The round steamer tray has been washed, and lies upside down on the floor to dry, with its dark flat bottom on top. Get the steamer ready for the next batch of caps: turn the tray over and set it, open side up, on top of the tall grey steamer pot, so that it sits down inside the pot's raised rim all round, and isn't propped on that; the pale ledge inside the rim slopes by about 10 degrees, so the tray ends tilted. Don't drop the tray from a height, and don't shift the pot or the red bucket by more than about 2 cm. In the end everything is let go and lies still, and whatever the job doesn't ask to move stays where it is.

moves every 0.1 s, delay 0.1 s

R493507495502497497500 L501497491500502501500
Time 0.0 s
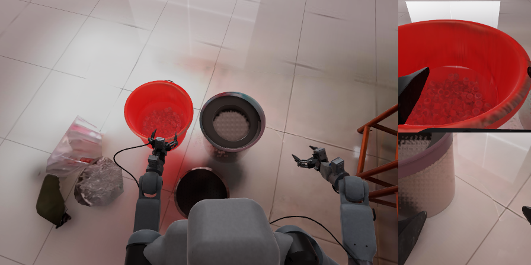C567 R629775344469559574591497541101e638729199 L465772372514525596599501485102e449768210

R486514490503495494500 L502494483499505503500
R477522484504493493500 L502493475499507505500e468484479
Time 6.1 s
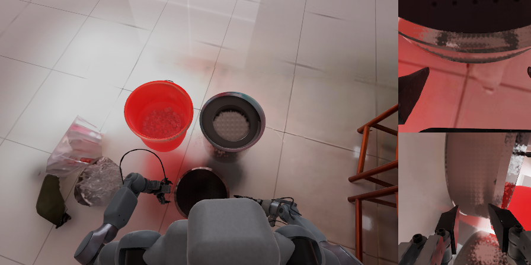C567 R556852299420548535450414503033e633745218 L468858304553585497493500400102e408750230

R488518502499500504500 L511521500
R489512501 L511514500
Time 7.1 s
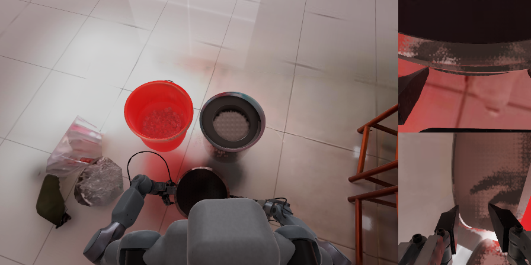C567 R551859300419546536452412504035e627752220 L472866303551586496494499400102e413755232

R484488498501499509519 L513497501
R482485498500499512521 L513496501
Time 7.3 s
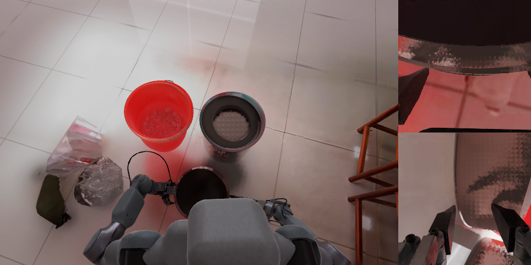C567 R551858300418543537455411503046e627752221 L472866304551586497494499400102e413755232

R479482498500499514512 L513496500
R477480497500499515510 L512495500
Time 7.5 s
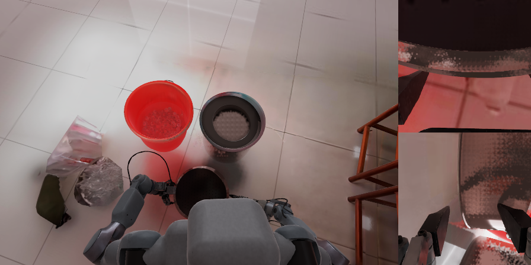C567 R550855301415537537461408503057e626753222 L472866304550586497494499400102e413755232

R475478497500499515505 L511495500
R473474496500498516500 L511494500
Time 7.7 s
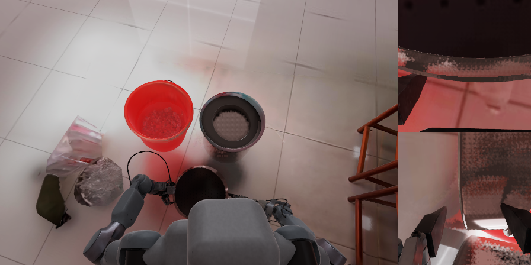C567 R548851301412529538470405502063e624754223 L471866304550586497494499400102e413754232

R473471496500498516500 L511493500500501497500
R473470496500499515488 L510491500500501497500
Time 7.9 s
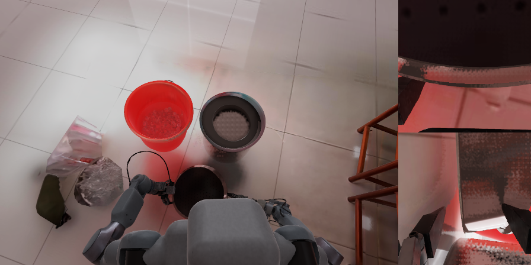C567 R544846301409519537480402501064e623756224 L470866304550587497494499400102e412754232

R473470495499499514488 L509490500501501497500
R473468496500499515482 L506488501501501497500
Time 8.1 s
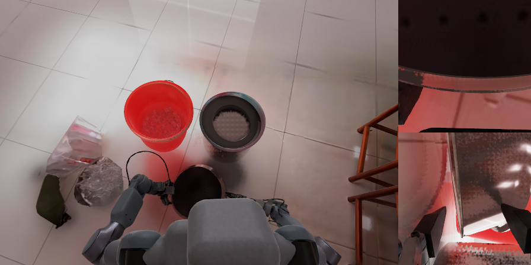C567 R541840301408510537490401501059e621757225 L469866303550587496494499400102e412754232

R472466497500499516488e493506506 L504487502501501496500
R479479498500499510493e496504507 L506490502501501497500
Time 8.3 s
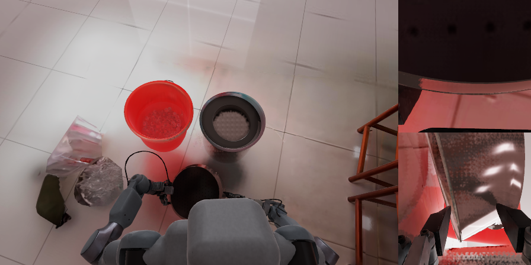C567 R537833301407499538501400500050e620758225 L468865303550587496495499400102e411753232

R480480496500498509490 L502491502501501497500
R476473496500498513490 L498490503501501497500
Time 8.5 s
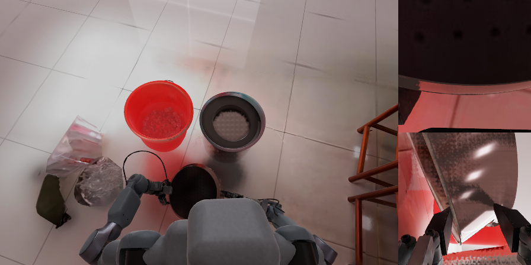C567 R534829301408493537507400500046e619758227 L467864303551586496494499400102e410752232

R477477497500499511492 L497491504
R478478499500499510488 L493493504
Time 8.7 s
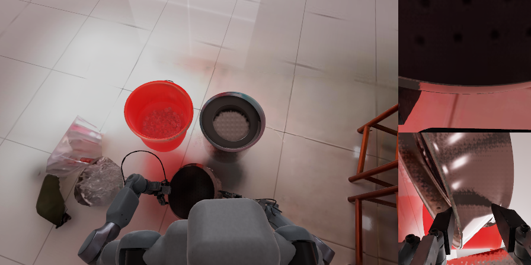C567 R530824301408485537516401499040e618759227 L465863303551586496494499400102e409752232

R477473498500499512490 L490493504
R479477499500499510492 L490495504
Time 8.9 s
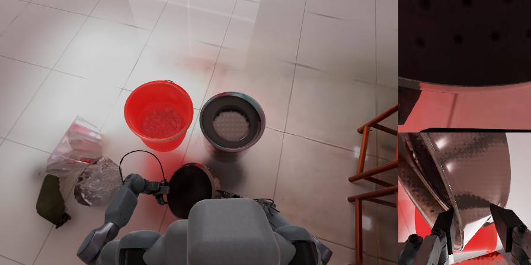C567 R527820301409479536522402499036e616761227 L463862303552585495493499400102e408751232

R480478500501500508488e496503504 L487497505
R478474501501500508490e497502504 L483498504
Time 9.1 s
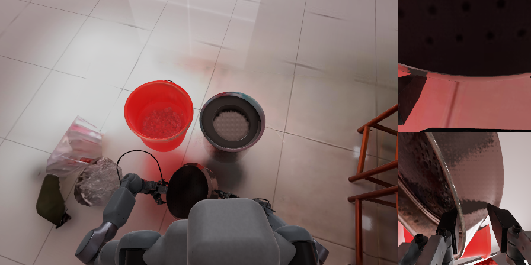C567 R523816301411473536528404499031e614762228 L461862304553585496493499400102e408750232

R479477499501499507492 L483499503
R479478500500499505485 L484499502
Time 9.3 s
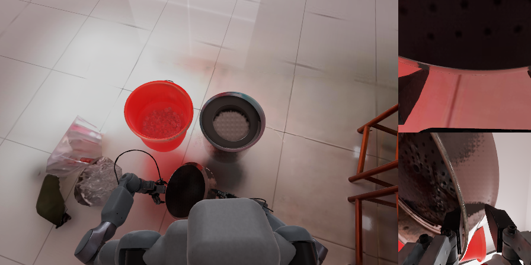C567 R519811301412468536533406498025e614762228 L458861304553585496493500400102e407750232

R476475501500500503487 L485498501
R477476499500500503489 L484498502
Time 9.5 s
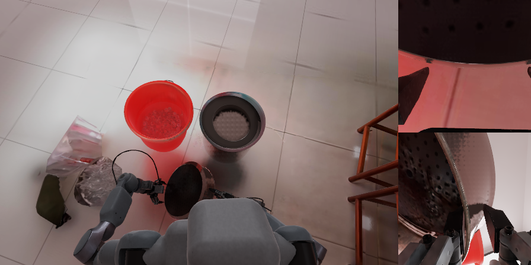C567 R515807302413466536535406498021e613762228 L456861304553585496493500400102e406749232

R479475498500500501481 L485498502
R479473500500500499484e509494494 L485496502
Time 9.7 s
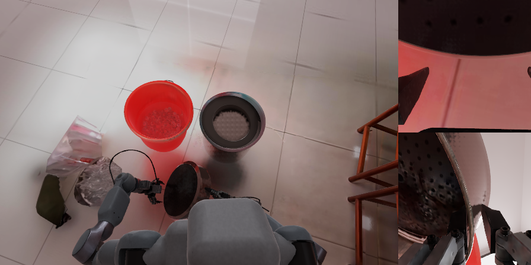C567 R510803302413465536536407498016e613762226 L453861304553585496493500400102e406748232

R481467499500500494485e521486490 L484489502
R483466497500499489488 L486483502
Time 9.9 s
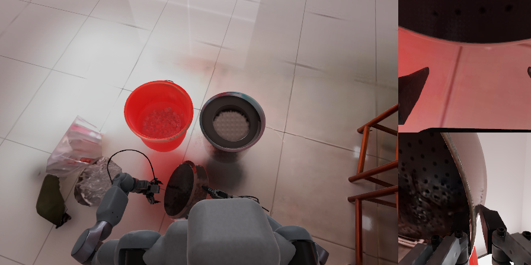C567 R506798303413468537534406498012e615761224 L451860305553585496493499400102e405747232

R491462497500499486490 L490475502
R496459498500500485490 L494471501
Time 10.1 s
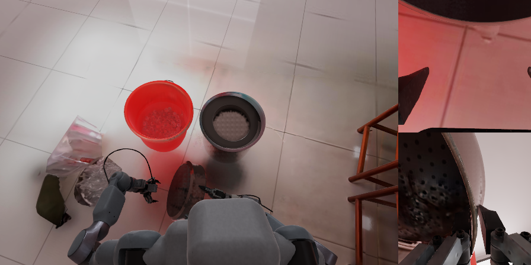C567 R503793303410477536524403499009e621756221 L448856305553585496493499400102e402745232

R502457498500500484493 L495470501
R504457497500499484500 L497471500
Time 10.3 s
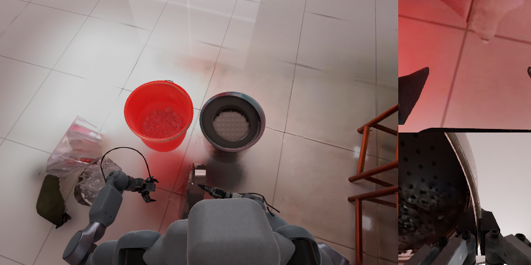C567 R503787303408490537511401501003e628750218 L447850305553585496494499400102e400742231

R500462498502499494500 L498483500
R496472499503500502500 L500493501
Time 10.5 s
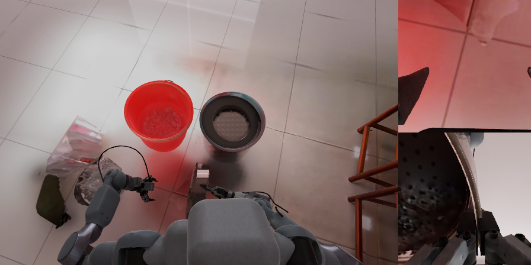C567 R505782302407501536500400502003e634744217 L446845305553585496493500400102e398739230

R496489499
R498493500
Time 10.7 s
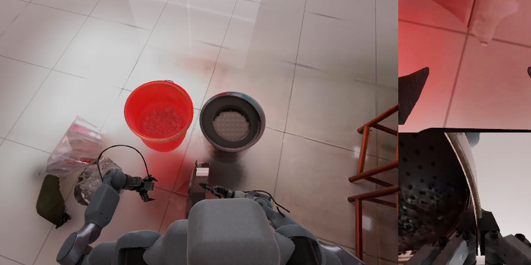C567 R505779302407500536500400500003e635743217 L446844306553585496493500400102e398739229

R498492500
R498492500
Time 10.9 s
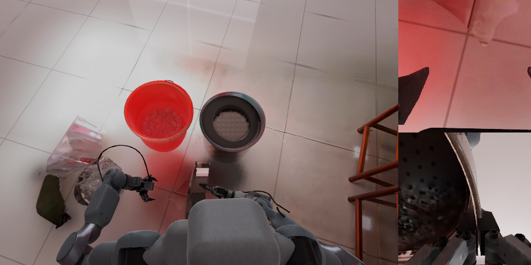C567 R504779302407500536500400501003e635743217 L446844306553585496493500400102e398739229

R498492500
R499495501
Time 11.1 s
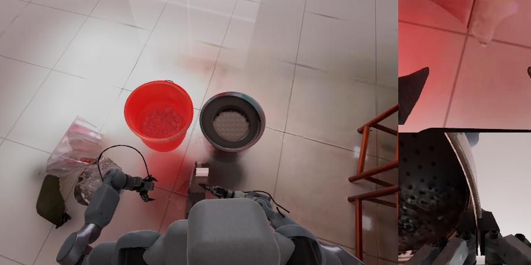C567 R504778302407499536501400500003e635743217 L446844305553585496493500400102e398739229

R500497501
hold
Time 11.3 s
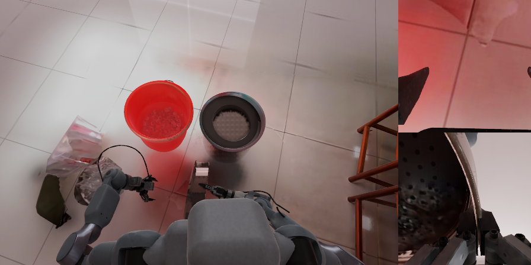C567 R504778302407499536501400500003e635743217 L446844305553585496493500400102e398739229

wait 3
R492493504499498496498
R484487508499496492498
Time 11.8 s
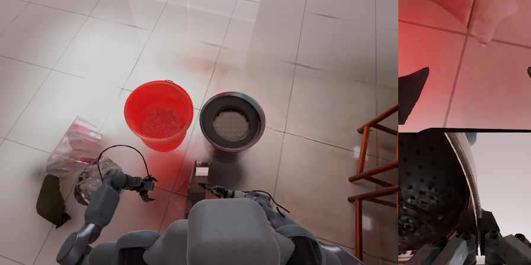C567 R504778302407500536500400501003e635744217 L446844305553585496493500400102e397739229

R475474512501495488498
R471467514501495486498
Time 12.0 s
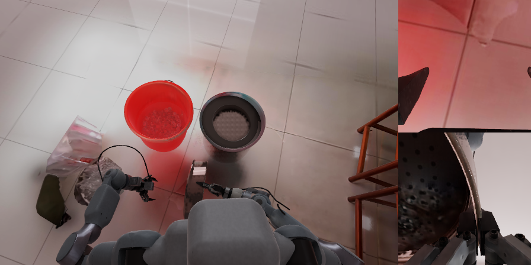C567 R500776304406508533492400503003e634745220 L446844305553585496493500400102e397739229

R465458513501494485498
R462453513501494484498
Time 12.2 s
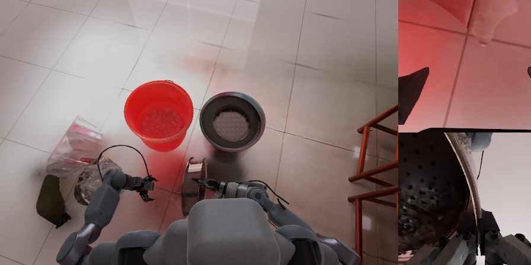C567 R494771307407520530481402504003e632748226 L446844305553585496493500400102e397739229

R462449511502494483498
R463447510503495483498
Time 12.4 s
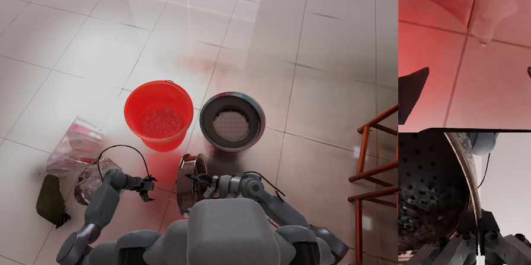C567 R487763310409532526468405505003e626754237 L446844305553585496493500400102e397739229

R466447508503497482498
R468448507503498482498
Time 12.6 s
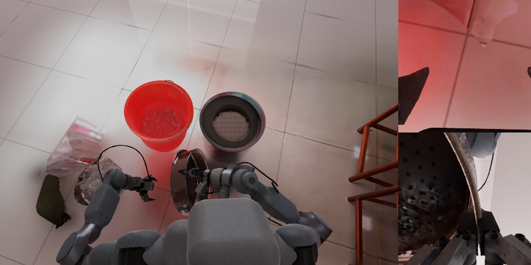C567 R481754312413544524456411504003e616759254 L446844305553585496493500400102e397739229

R472450508503499482498
R477453511503500481498
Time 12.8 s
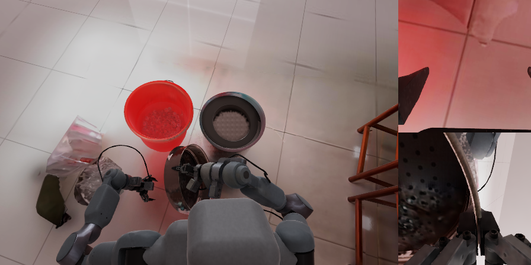C567 R475744312420555523444417503003e602758274 L446844305553585496493500400102e397739229

R486463516502502480498e472405610
R493469522502503480498e498372600
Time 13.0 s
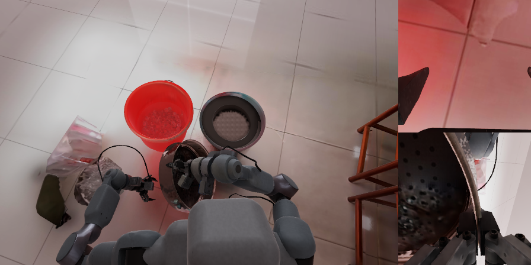C567 R470735313427565522435424503003e591747294 L446844305553585496493500400102e397739229

R509483539504504478498
R516490547504504479498
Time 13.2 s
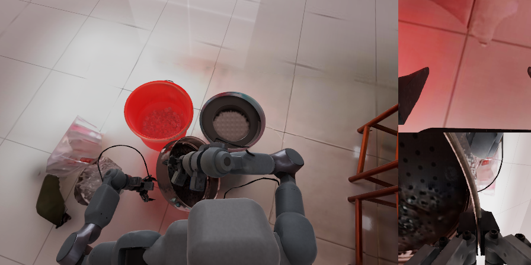C567 R469730315436574522425434503003e591724312 L446844305553585496493500400102e397739229

R513497534502504487498e508435517
R514502533502503490498e511456507
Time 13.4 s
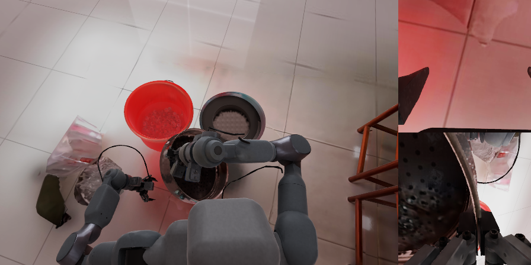C567 R472728322446581523417444503003e591708319 L446844305553585496493500400102e397739229

R519510534501501489498
R523512541501502488498
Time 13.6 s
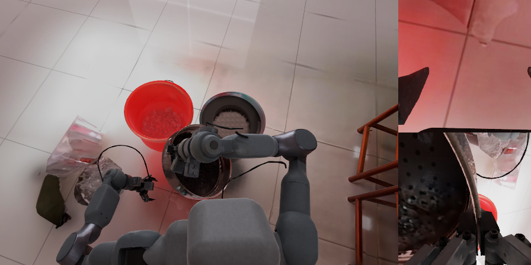C567 R474729326451584523414449503003e593700320 L446844305553585496493500400102e397739229

R516507529500502492498e509473501
R515509527500502493498e511470500
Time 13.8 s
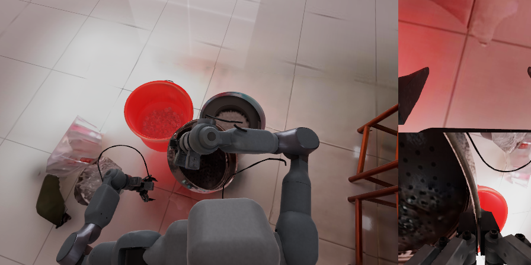C567 R478732331457587523411455503003e594696320 L446844305553585496493500400102e397739229

R519512534501501492498
R524516539501501491498
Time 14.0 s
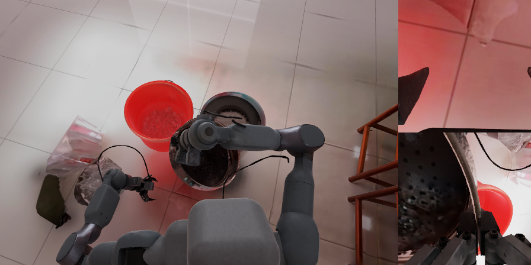C567 R480733335460589523409459502003e595691320 L446844305553585496493500400102e397739229

R517510527501502494498e507478499
R517510527501501494498e507473498
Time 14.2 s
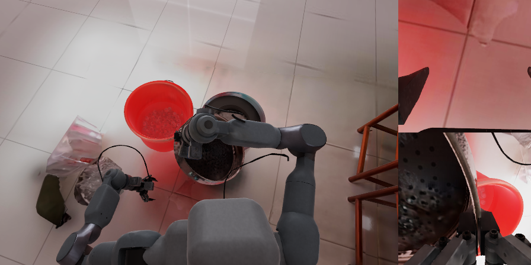C567 R483737340464591522407463501003e597689320 L446844305553585496493500400102e397739229

R520513532502500492498
R525518539501501491498
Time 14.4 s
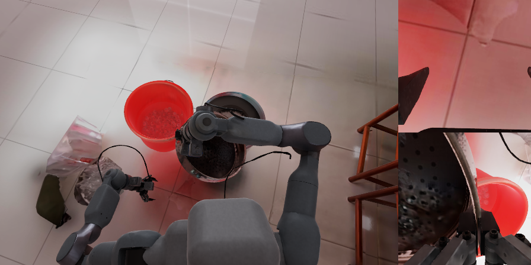C567 R485739343467592522406466499003e598685320 L446844305553585496493500400102e397739229

R517511527500502495498e503482498
R516511527501501495498e503477498
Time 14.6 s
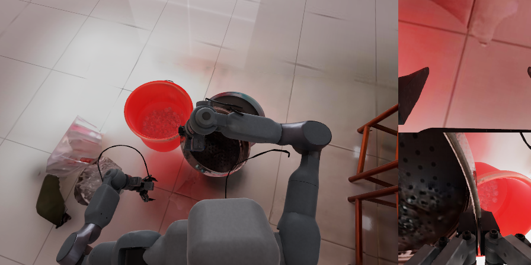C567 R489742348471593521404471499003e598683320 L446844305553585496493500400102e397739229

R521513532502500493498
R525518538502500492498
